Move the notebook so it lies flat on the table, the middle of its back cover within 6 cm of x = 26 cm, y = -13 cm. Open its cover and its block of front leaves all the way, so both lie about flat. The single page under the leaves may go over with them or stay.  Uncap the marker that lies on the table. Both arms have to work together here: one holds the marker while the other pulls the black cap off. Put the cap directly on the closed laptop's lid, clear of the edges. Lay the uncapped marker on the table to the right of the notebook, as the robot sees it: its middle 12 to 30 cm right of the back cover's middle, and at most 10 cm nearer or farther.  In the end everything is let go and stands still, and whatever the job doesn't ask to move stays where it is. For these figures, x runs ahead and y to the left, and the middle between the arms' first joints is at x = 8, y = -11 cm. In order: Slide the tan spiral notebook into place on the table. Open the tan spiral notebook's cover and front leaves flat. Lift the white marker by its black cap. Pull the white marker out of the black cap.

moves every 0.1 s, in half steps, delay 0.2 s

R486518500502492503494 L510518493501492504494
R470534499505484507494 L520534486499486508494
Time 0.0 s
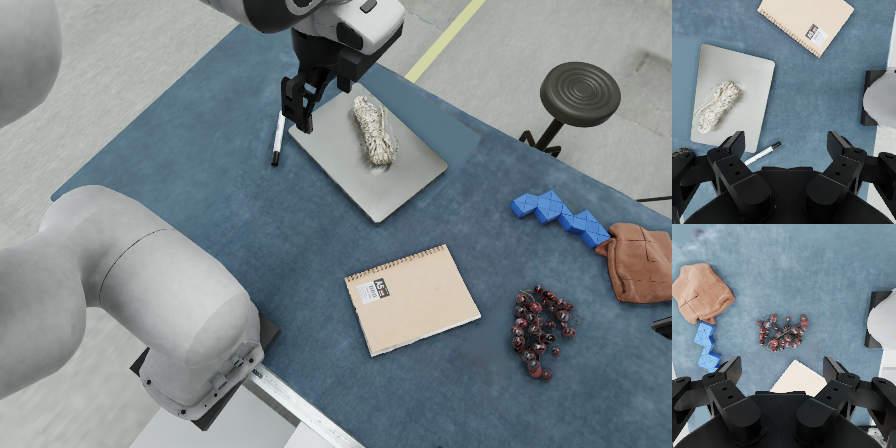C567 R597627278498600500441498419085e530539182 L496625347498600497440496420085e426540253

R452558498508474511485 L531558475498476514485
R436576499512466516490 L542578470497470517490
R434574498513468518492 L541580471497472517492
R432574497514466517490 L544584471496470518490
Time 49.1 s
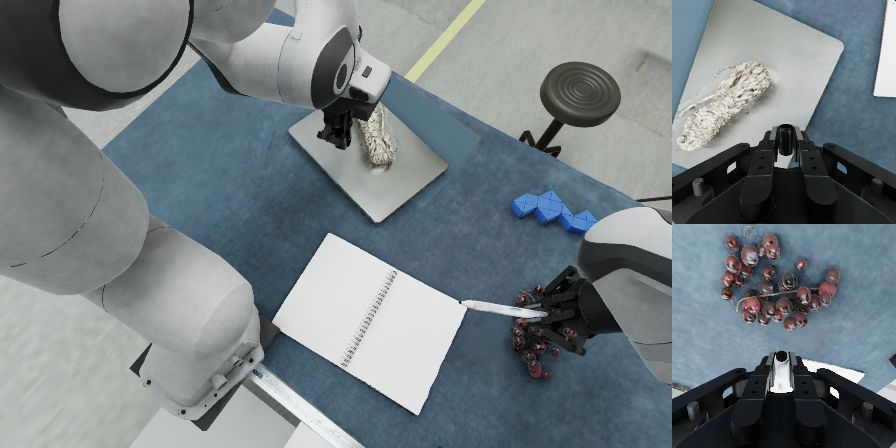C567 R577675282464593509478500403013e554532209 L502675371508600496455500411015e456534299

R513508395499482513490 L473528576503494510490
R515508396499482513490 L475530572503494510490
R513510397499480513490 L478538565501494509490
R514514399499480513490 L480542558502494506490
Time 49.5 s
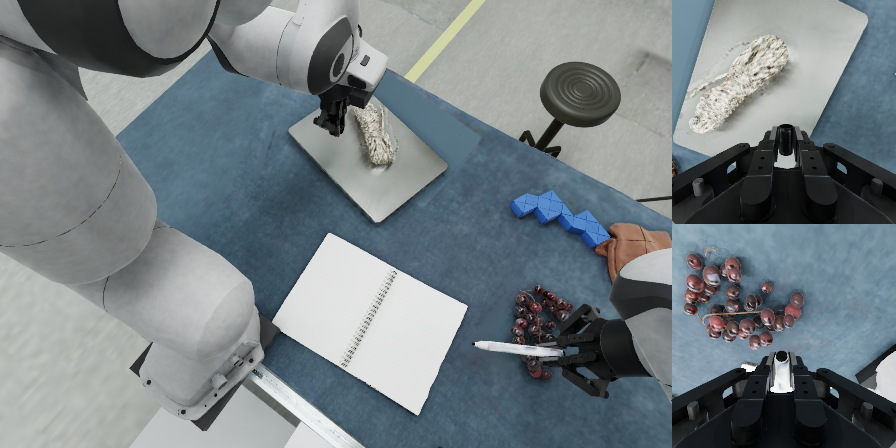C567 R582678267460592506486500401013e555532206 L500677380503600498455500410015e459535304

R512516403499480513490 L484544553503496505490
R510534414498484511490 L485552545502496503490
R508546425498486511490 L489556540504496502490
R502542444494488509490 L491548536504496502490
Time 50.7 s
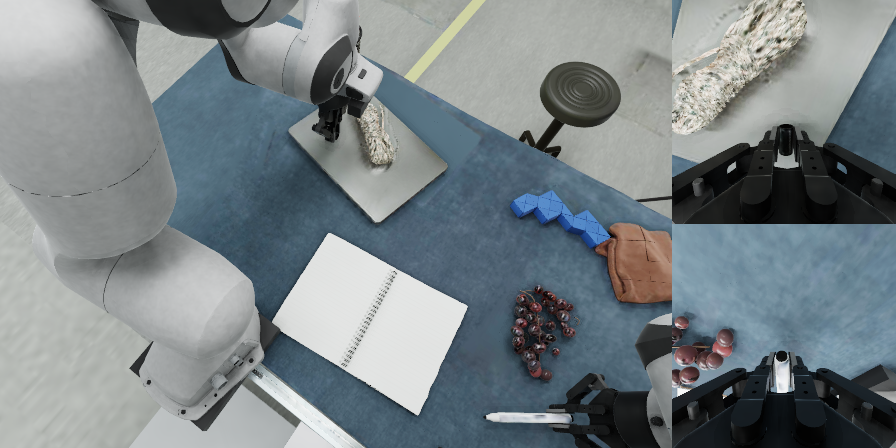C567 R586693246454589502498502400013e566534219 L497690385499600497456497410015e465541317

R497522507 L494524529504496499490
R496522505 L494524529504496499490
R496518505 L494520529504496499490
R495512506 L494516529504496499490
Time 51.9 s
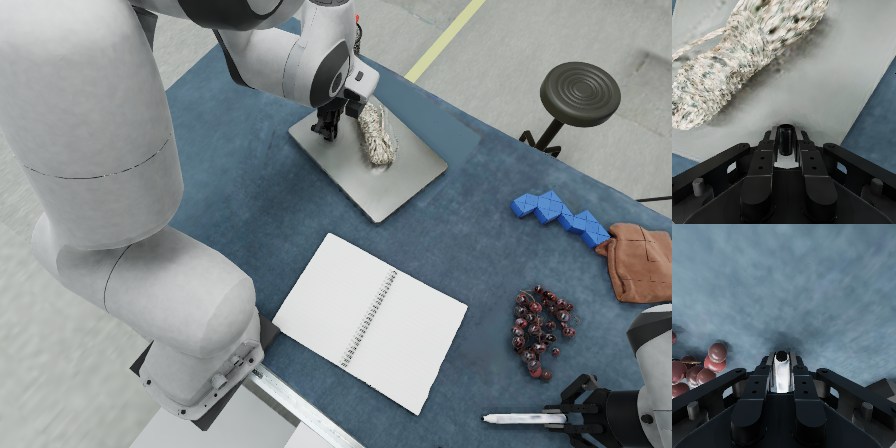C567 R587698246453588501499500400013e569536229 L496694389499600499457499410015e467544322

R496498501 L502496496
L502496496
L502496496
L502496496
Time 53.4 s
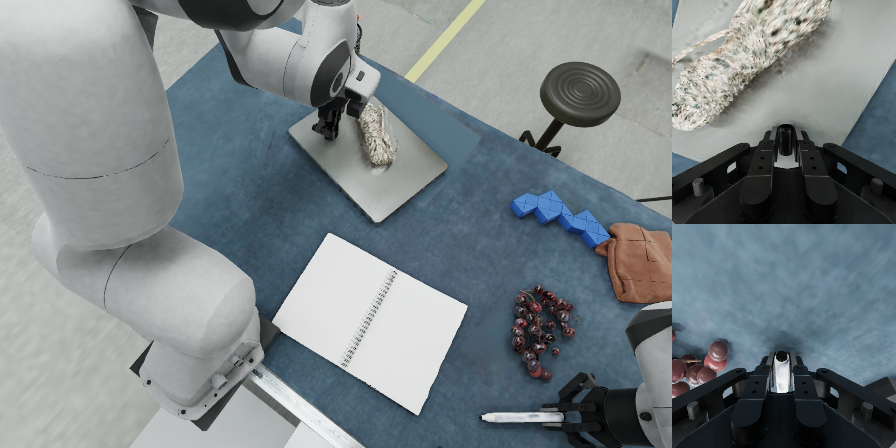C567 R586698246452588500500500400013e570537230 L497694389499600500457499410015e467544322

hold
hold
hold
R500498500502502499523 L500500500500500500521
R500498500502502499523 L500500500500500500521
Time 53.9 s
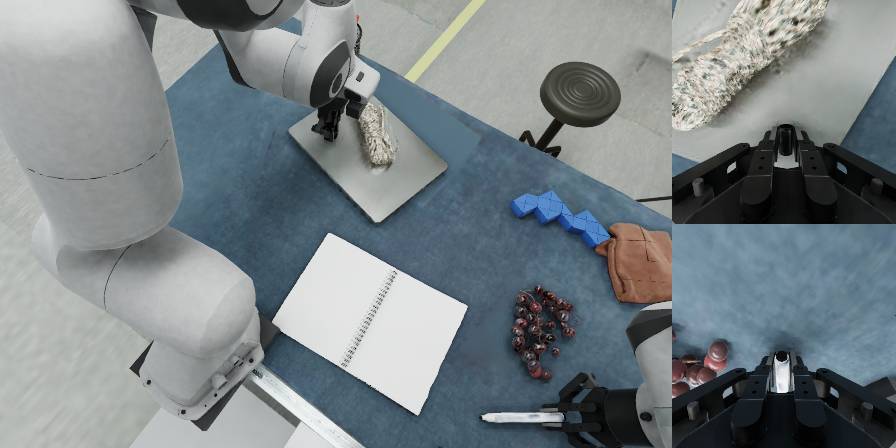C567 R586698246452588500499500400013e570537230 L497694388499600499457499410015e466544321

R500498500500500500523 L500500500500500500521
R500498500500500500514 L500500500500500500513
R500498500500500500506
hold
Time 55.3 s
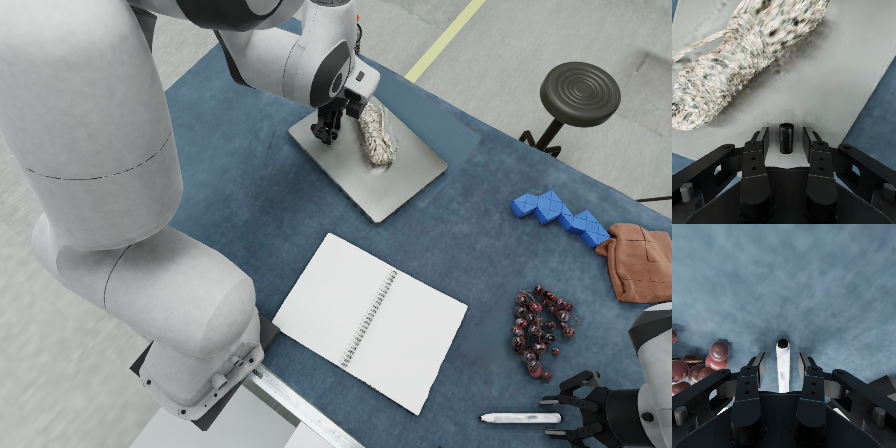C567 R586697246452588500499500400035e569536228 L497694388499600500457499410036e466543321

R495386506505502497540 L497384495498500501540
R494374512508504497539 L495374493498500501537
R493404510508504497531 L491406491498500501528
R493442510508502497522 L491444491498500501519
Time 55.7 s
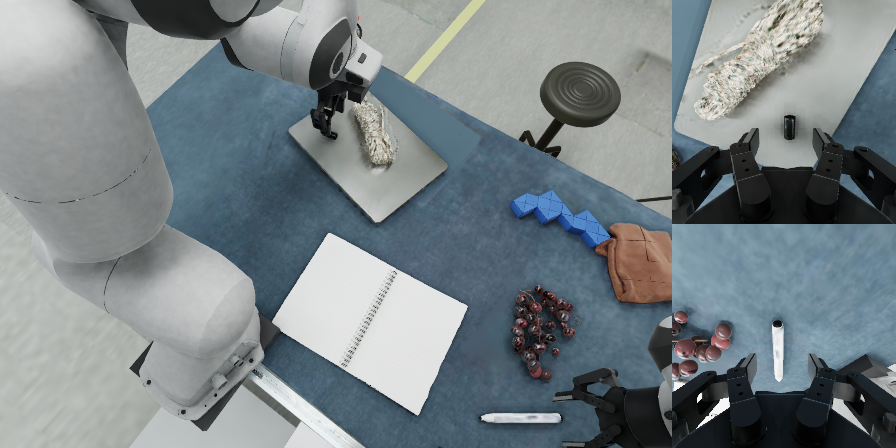C567 R587686245451587497500497400058e562533213 L497682389500600500457500410061e463539314

R490476507505500497514 L491480491498500501510
R490496500500498497506 L491502491
R493504497 L494510495
R498504497 L495508496
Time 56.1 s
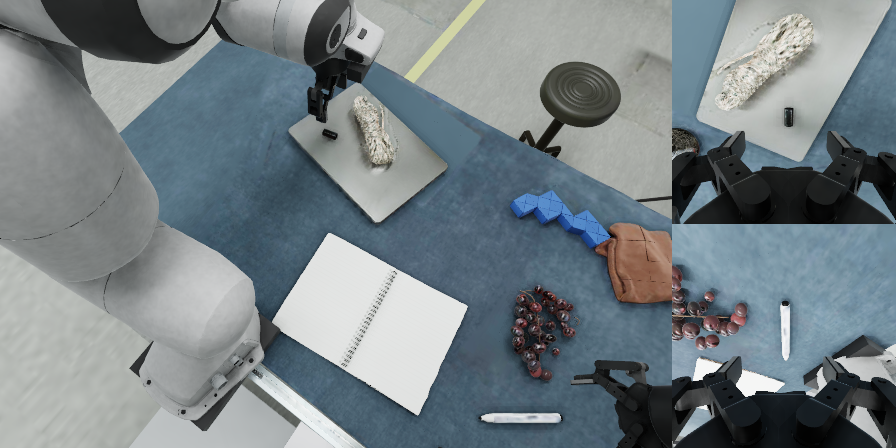C567 R587676246452588502498501400084e553533197 L497672389501600501458501409084e458536306

L497506500
L500504503
L500502503
L501502504
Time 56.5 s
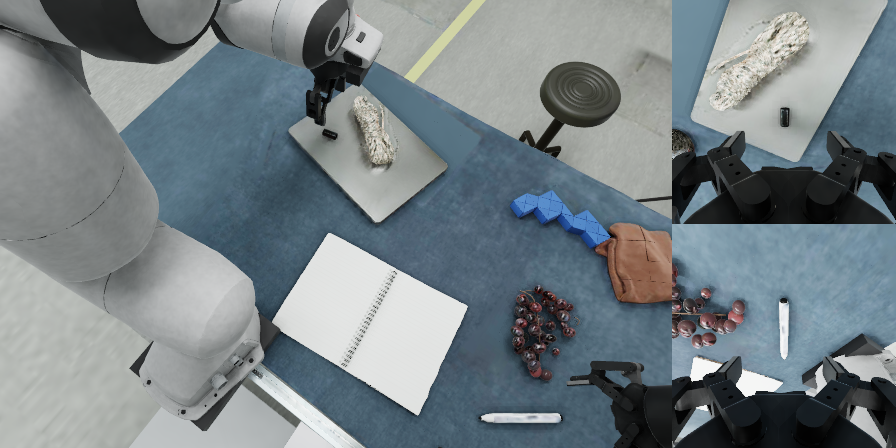C567 R586676246452588501499500400084e552533196 L496673388500600500458500409084e458536306

L501502504
L503502505
L503500505
L503500505
L503498505
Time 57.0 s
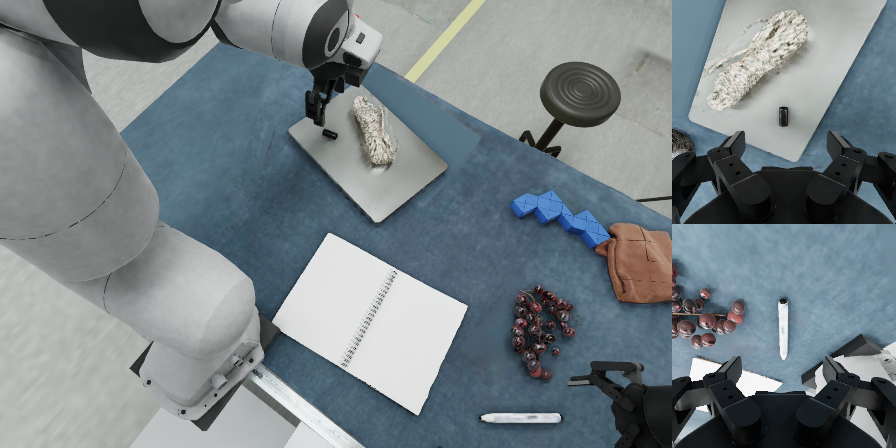C567 R586676246452588501499500400084e552533197 L496673388500600499457499410084e458536306

hold
hold
hold
hold
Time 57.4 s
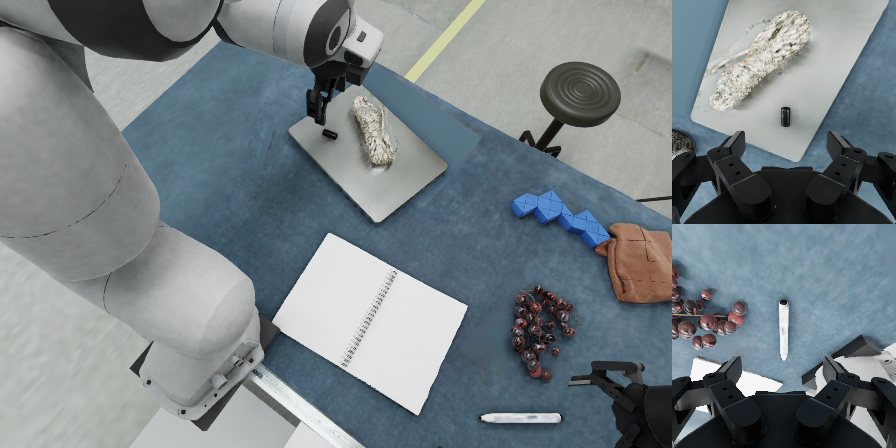C567 R586676246453588501499500400084e552533197 L497673388500600499457499410084e458536306

hold
hold
hold
hold
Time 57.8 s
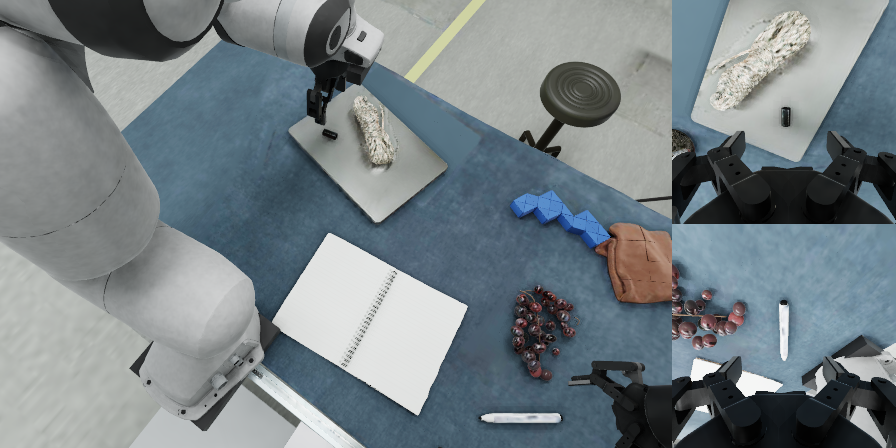C567 R586676246453588501499500400084e552533197 L497673388500600499457499410084e458536306

hold
hold
hold
hold
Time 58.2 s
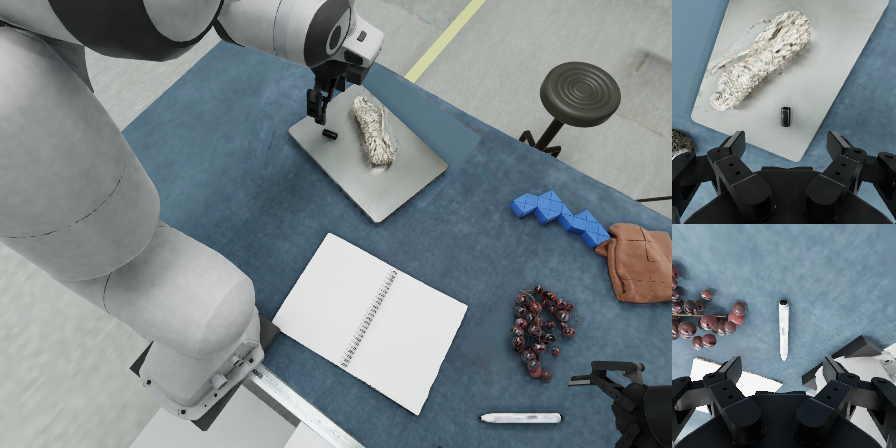C567 R586676246453588501499500400084e552533197 L497673388500600499457499410084e458536306

hold
hold
hold
hold
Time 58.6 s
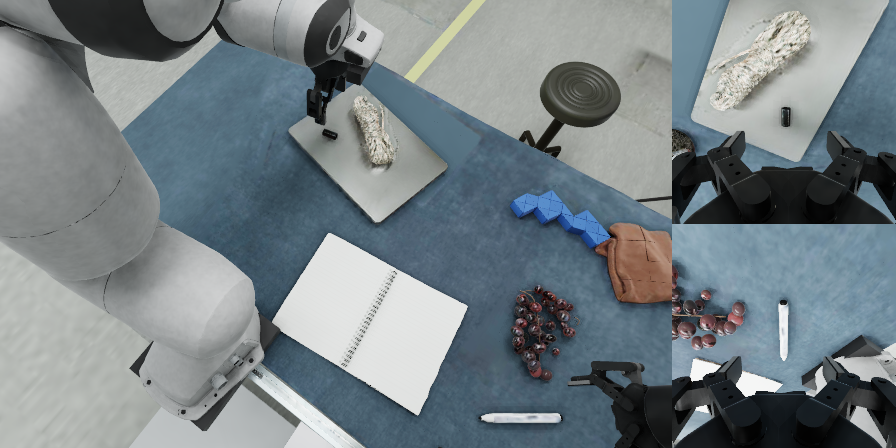C567 R586677246453588501499500400084e552533197 L497673388500600499457499410084e458536306

done
